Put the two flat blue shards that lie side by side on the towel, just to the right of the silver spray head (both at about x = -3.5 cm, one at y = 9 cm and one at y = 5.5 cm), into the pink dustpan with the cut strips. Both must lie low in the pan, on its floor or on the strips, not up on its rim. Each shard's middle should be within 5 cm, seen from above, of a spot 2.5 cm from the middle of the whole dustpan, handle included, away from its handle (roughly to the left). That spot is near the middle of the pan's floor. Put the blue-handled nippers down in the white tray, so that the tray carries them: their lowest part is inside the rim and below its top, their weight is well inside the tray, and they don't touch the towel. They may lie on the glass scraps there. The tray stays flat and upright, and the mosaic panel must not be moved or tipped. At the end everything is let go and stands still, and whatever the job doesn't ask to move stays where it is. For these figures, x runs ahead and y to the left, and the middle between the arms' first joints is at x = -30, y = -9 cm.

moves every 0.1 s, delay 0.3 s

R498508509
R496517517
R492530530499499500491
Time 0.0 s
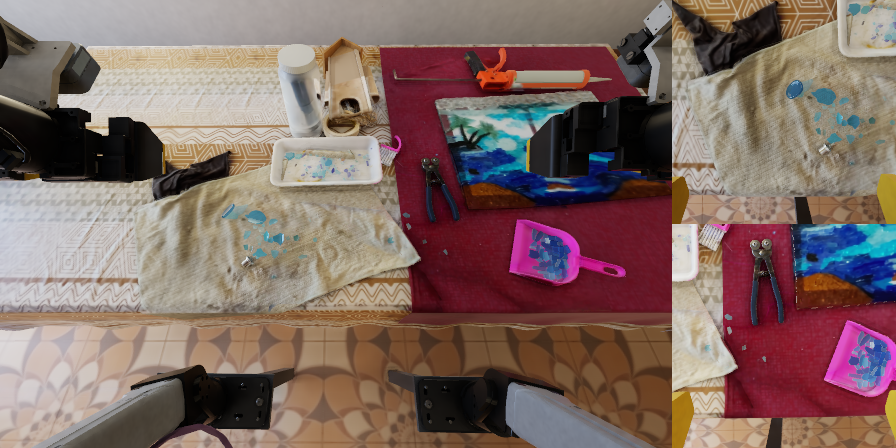C564 R572563302501588547600499499093 L432563301497589546600502502093

R490537541500498500491
R490542552501499499489
R491545558503500498493
R491546560504500498489
R491548560504500498492
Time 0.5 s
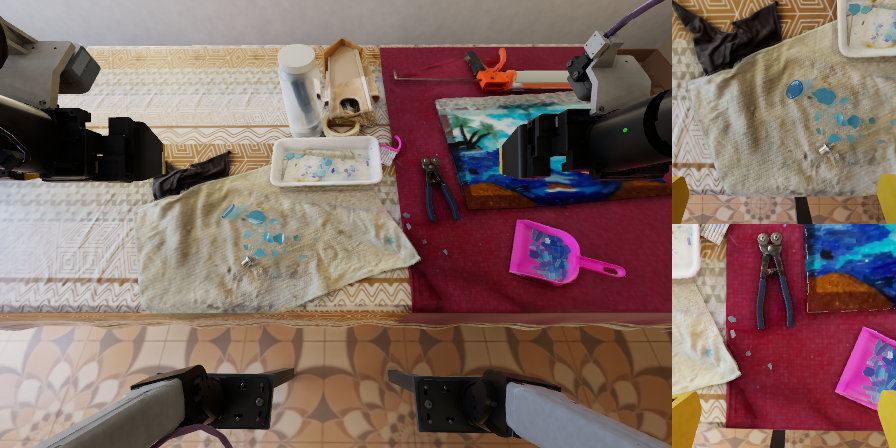C564 R568573309498590543600501502084 L432563301497589546600502502093

R492550557505501498493
R492554553505500497500
R493557546505500498500
R494559543505500498500
R495554535505500498500
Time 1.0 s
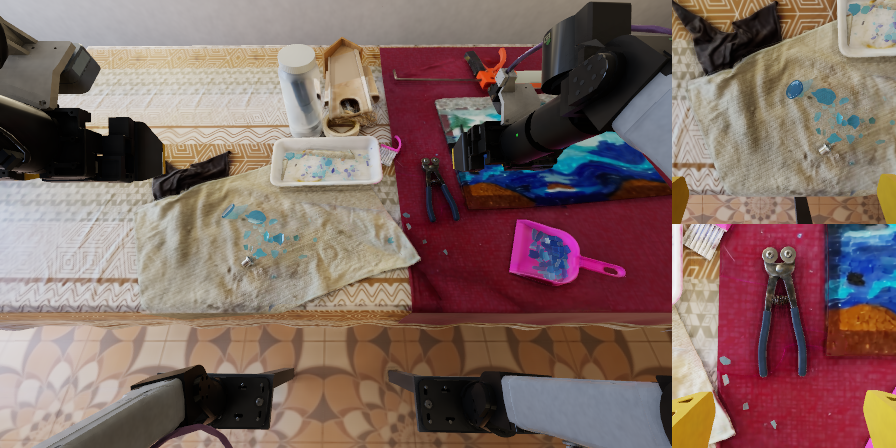C564 R564596328497591541600501505070 L432563301497589546600502502093

R495548530505500498500
R496536523505500498500
R497528519505500498500
R498516513504500498500
R499509509503501498500
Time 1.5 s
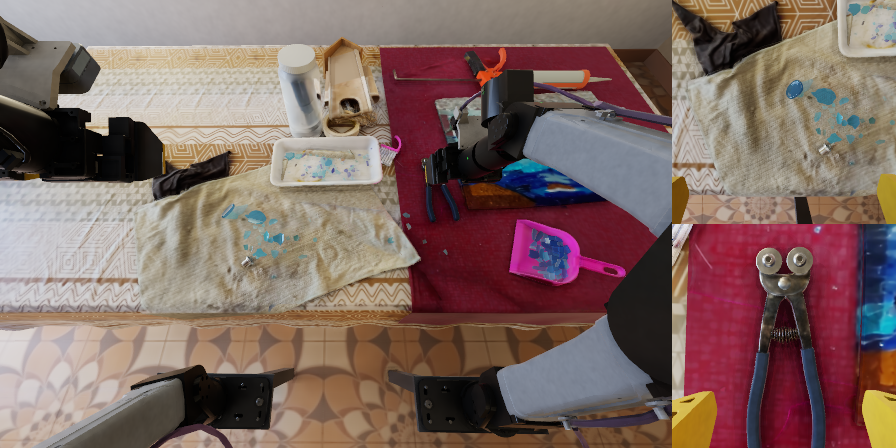C564 R561620339497592540600501507070 L432563301497589546600502502093

R499504506
R499505503
R498506501
R498506500
R498506499
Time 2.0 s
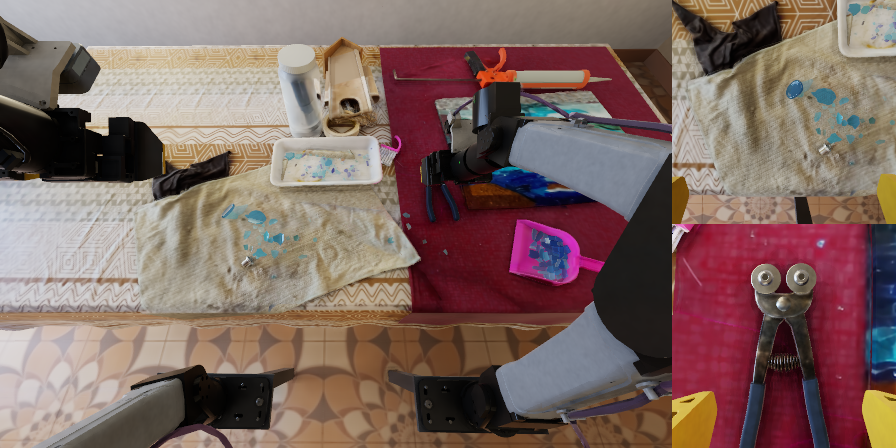C564 R561624343497590544600500507070 L432563301497589546600502502093

R500505499
R501502499
hold
hold
hold
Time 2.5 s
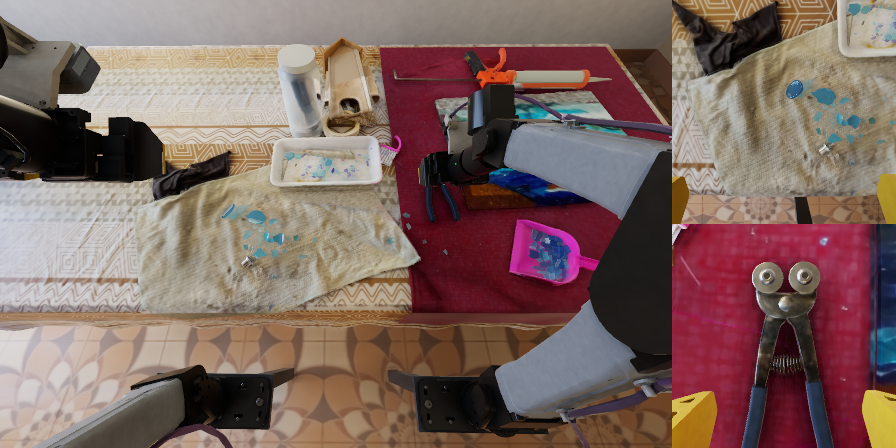C564 R560625343498590544600499507070 L432563301497589546600502502093

R499506501498499500500
R498511503497500500500
R498516504495500500500
R498516507496500500500
R498510511497500500500
R499505514499500500500
R499500514500500500500
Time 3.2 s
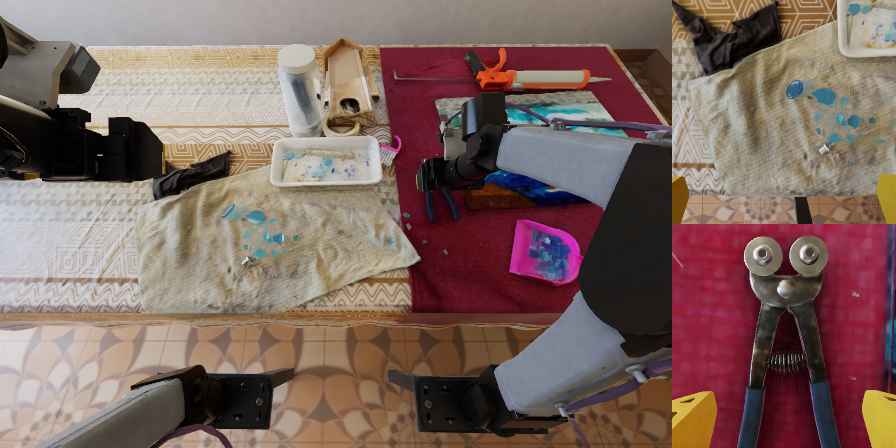C564 R560632342499592539600499507070 L432563301497589546600502502093

R499500511499500500500
R499498509
R499497507
R499498504
R499499503
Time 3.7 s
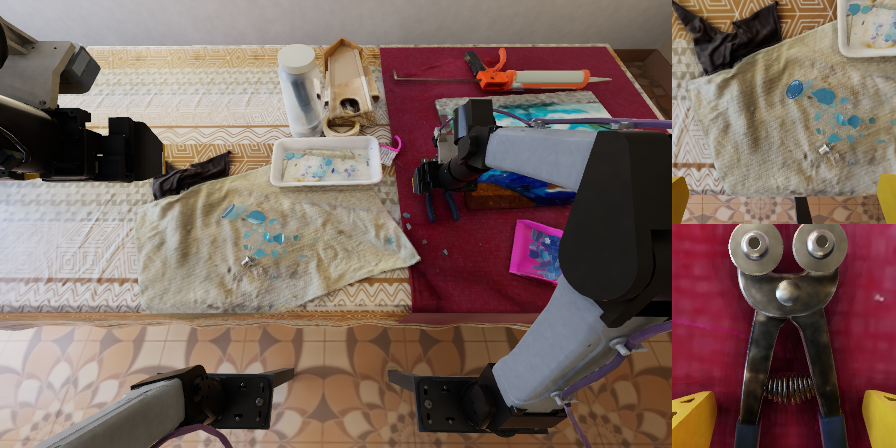C564 R560637344499594535600499506070 L432563301497589546600502502093

R499500503
R500501503
R499501503500500501492
R499501503500500501492
R499501503499500501484
R499501502499499501484
R499501501499499501484
R499501501499499501484
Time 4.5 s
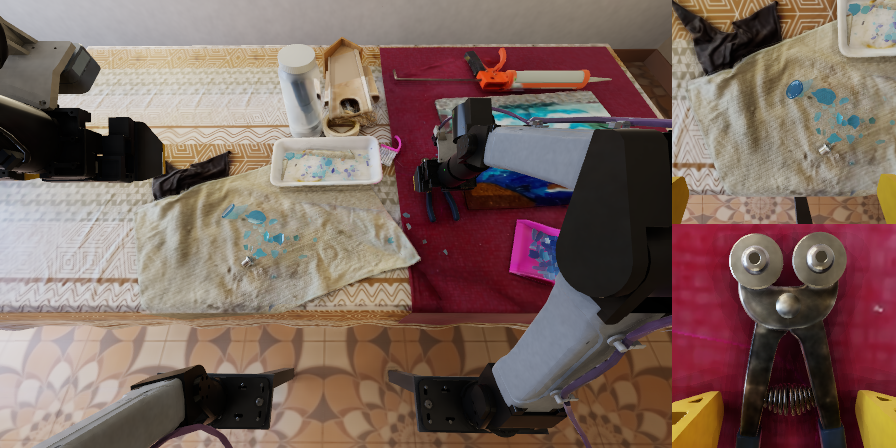C564 R560637345499593536600498506063 L432563301497589546600502502093

R499501500499499501484
R499501500499499501484
R499501499499499500484
R500501499499499500492
R500501498499500500492
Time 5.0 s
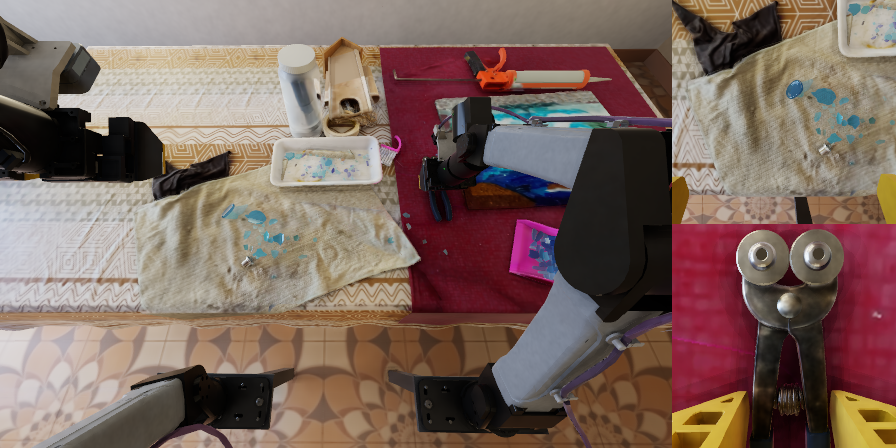C564 R560637346499593536600498506036 L432563301497589546600502502093

R500501498499500500492
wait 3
R500490499
R500480499
R498462500501493499490
R496446502504486498490
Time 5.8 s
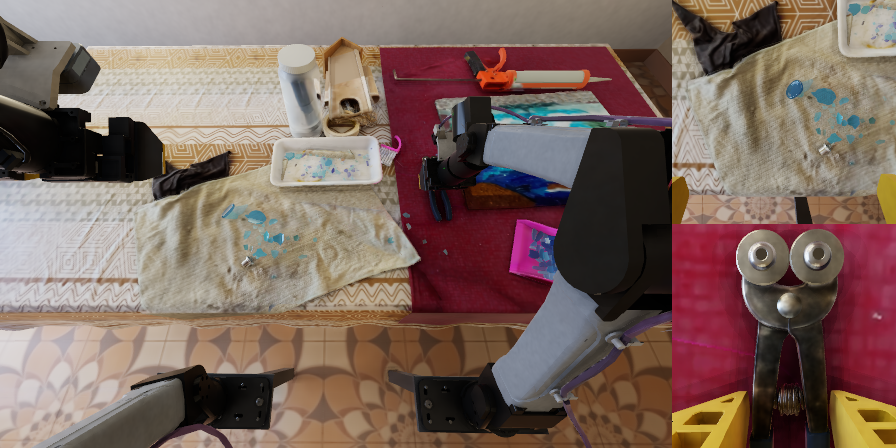C564 R560637346499593536600498506036 L432563301497589546600502502093

R480437509510474496490
R465430516515464496490
R447436520519457495490
R434443523520453496490
R430452523521451496490
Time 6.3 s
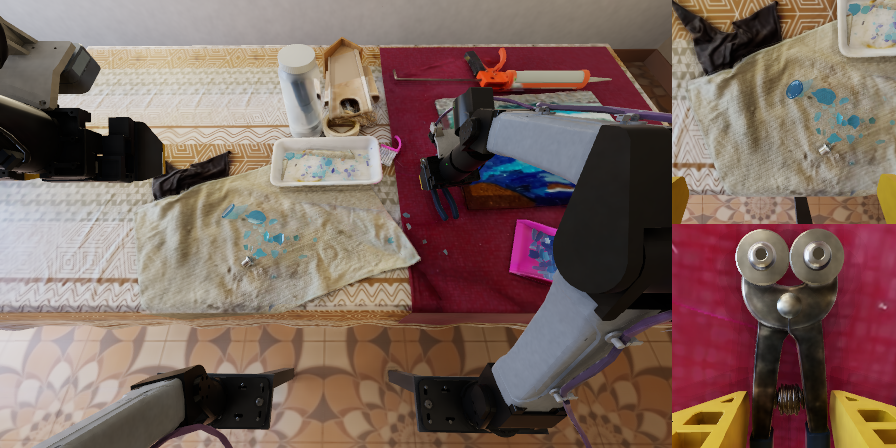C564 R559633344497596529598497520036 L432563301497589546600502502093

R432457524521452496490
R434463525521452496490
R434470526520453497490
R433477525518452497490
R432479523517452497490
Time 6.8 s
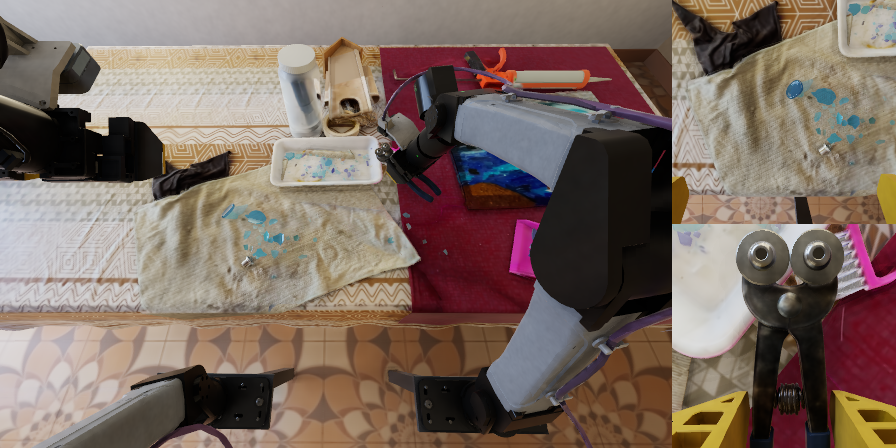C564 R535624348484592535571487569036 L432563301497589546600502502093

R431478521517452497490
R430477519517452497490
R434479516514465499490
R438481513510478501490
R450483509507489503490
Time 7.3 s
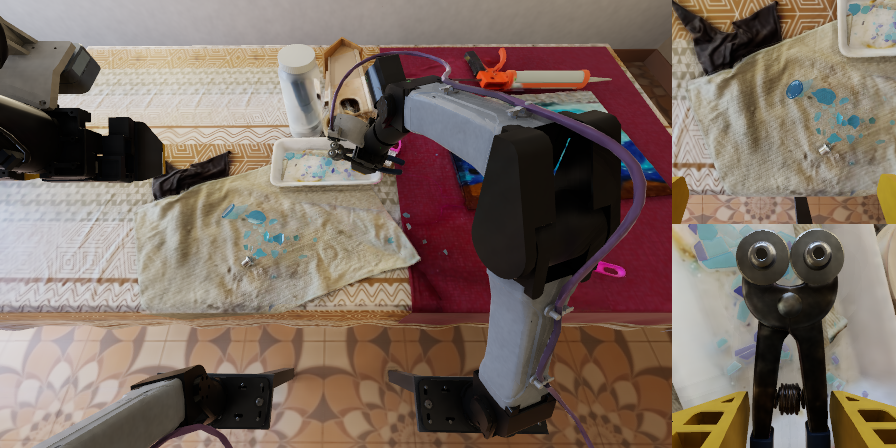C564 R513624355471590533527475593036 L432563301497589546600502502093

R459483508505494504490
R476480507505498504490
R488477508505499504490
R494475507506501504490
R495474509506501504490
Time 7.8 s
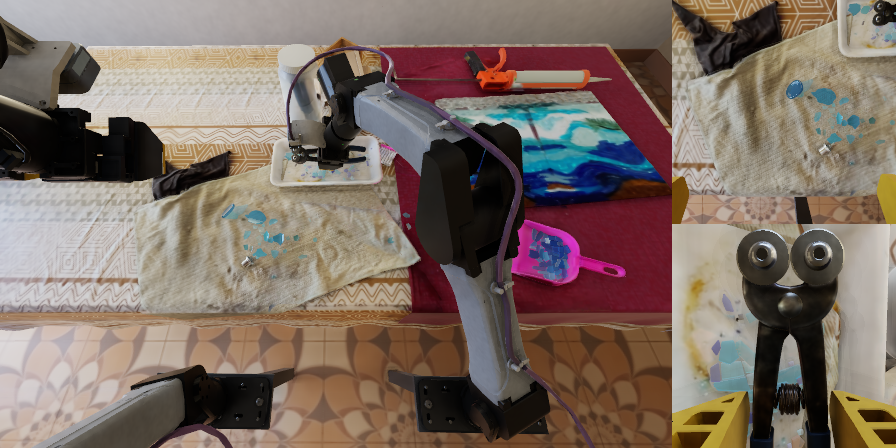C564 R490627359463589529497468595036 L432563301497589546600502502093

R495474509507501504490
R494474509507501504490
R494475509506501504490
R495475509506501504490
R495478508506500504490
R497484504504500503490
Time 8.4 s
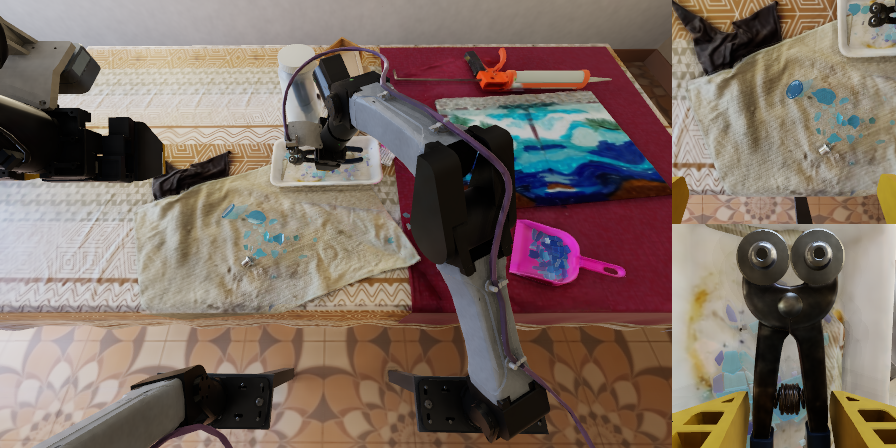C564 R489627359463589528496469595036 L432563301497589546600502502093

R498487502503500502490
R498487502503500502490
R498488501503500502490
R499489501
R499493500
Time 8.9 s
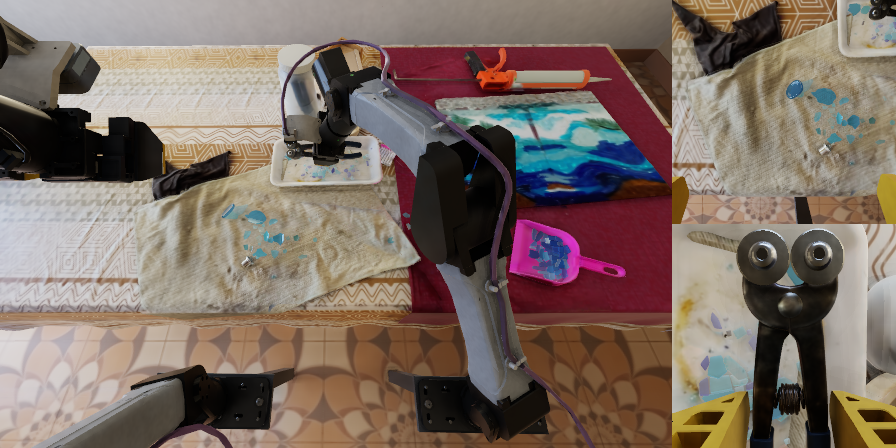C564 R488624360462587531497466594036 L432563301497589546600502502093

R500501498
R501508497
R501511496497499499490
R500508497
R500506498
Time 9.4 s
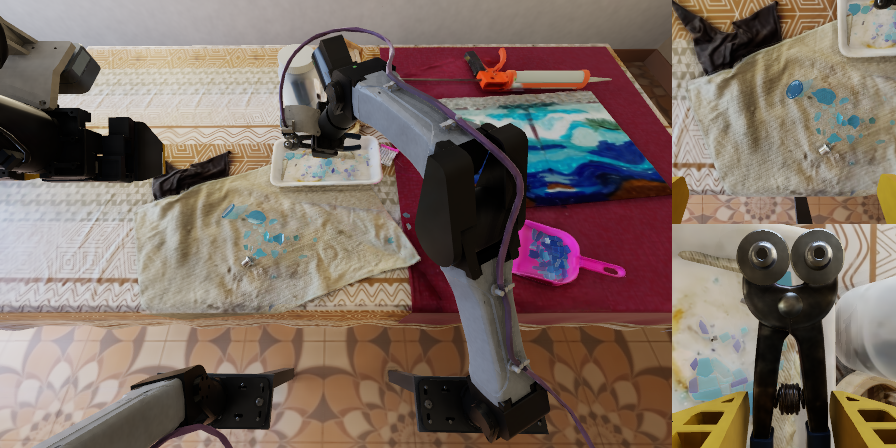C564 R488619362460585535498461592036 L432563301497589546600502502093

R500506498
R500506498
R500506498
R500506498
R503512497496501499490
R505517496493503498490
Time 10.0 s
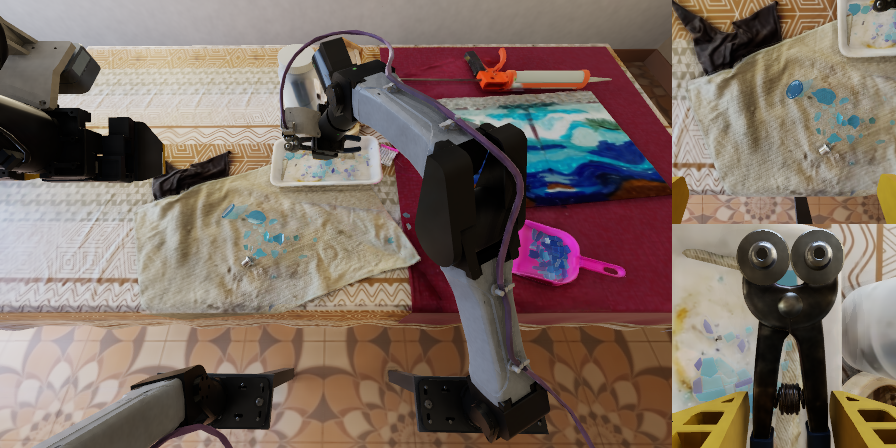C564 R488619361460585534498462593036 L432563301497589546600502502093

R507524494490505498490
R508531493487506498490
R508536495486507498490
R509537496485508498490
R509534495486507498490
R508530495487507498490
R508524497490506498490
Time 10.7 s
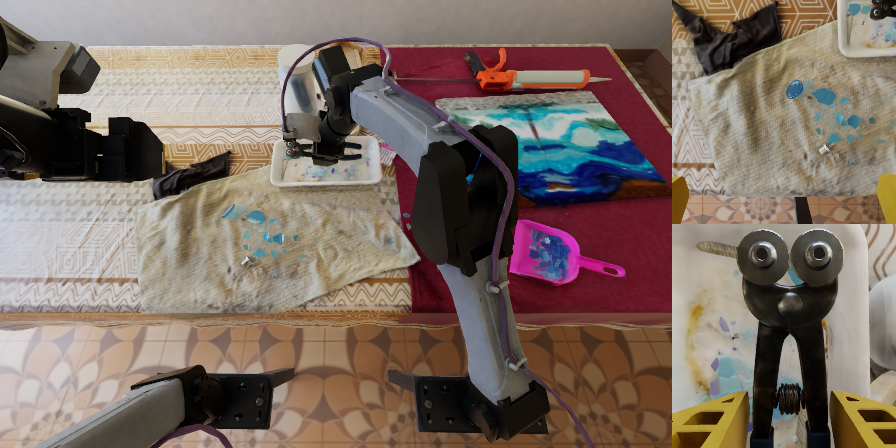C564 R488624359462588528501470595036 L432563301497589546600502502093

R508521498492505498490
R508519498493504499490
R508517499494503499490
R508516500495503499490
R508516500495503498490
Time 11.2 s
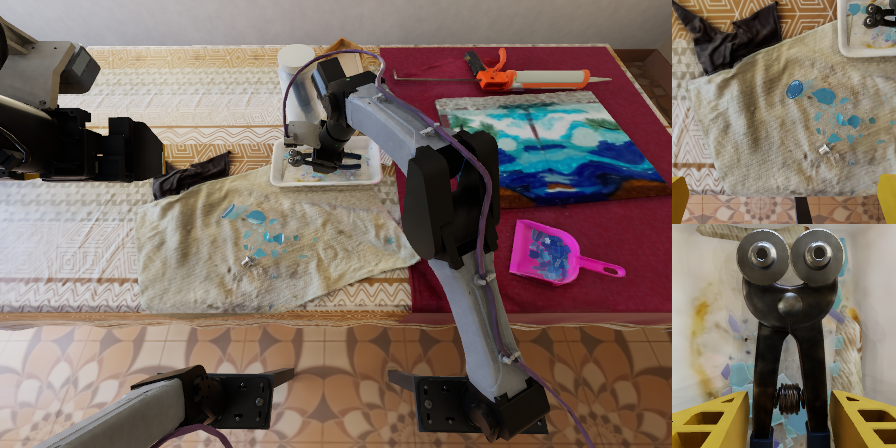C564 R488630358464591522505478598036 L432563301497589546600502502093

R508516500495503498490
R508516500495503498490
R507514499496503498490
R506509498497502499490
R502503499
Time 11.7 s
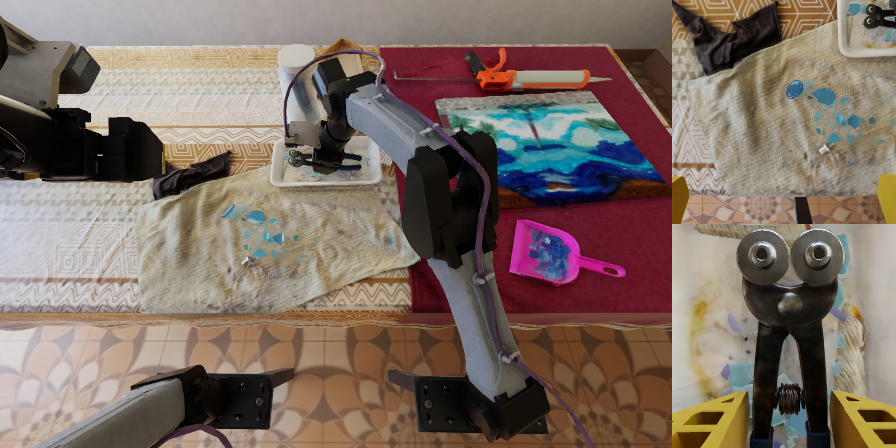C564 R489631358464591521506480598036 L432563301497589546600502502093

hold
hold
hold
R500500499500499500520
R499500499500499500520
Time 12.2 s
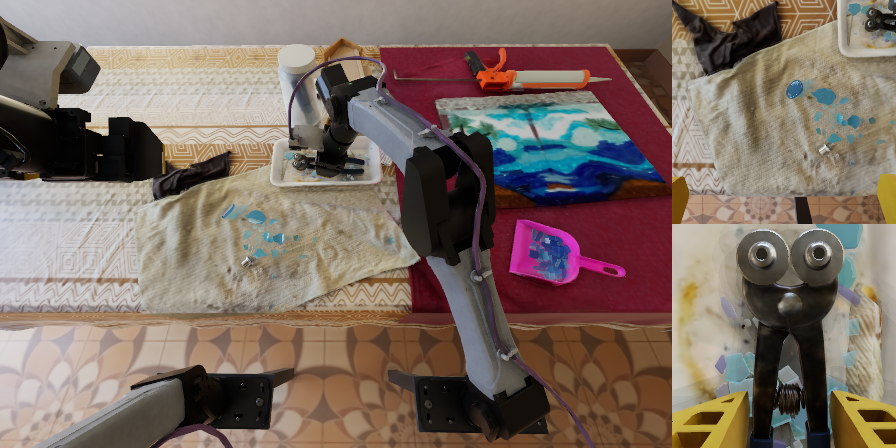C564 R490634358465592519508483598036 L432563301497589546600502502093

R500500499500499500514
hold
hold
hold
hold
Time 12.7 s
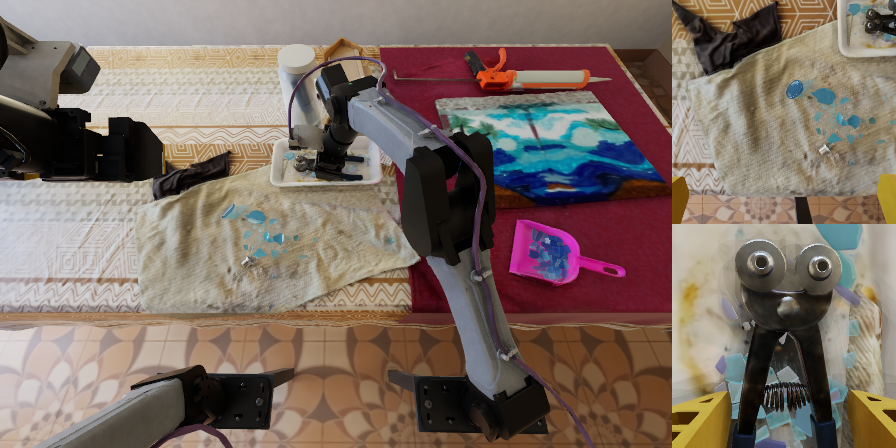C564 R490634358465592519508483598054 L432563301497589546600502502093

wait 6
R500489498 L494500500
R500477496 L487500500
R498461490499504500500 L479500501
R496445486499509500500 L474500502
R491445477495524501500 L471499503501503499500
R485445469494536502500 L469496503501505499500
R481458462492546502495 L468495503502506499500
R482476459489551501495 L468495503502506498500
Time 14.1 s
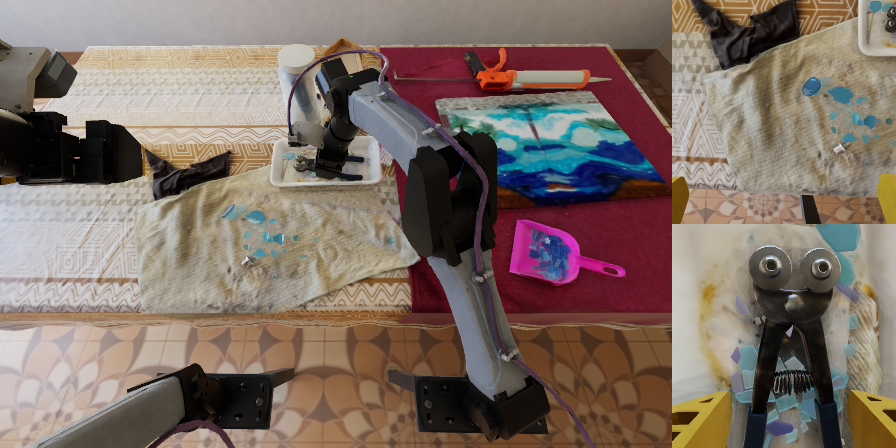C564 R491629356466593517511486598054 L424564301495590544600503506093

R484490465489556500492 L473498502501506498500
R486495471490558500495 L476498501501507498500
R487494472492559500493 L483498501500507497500
R487488471493560501495 L486497500500506497500
R487484470494560501493 L496498500500505497500
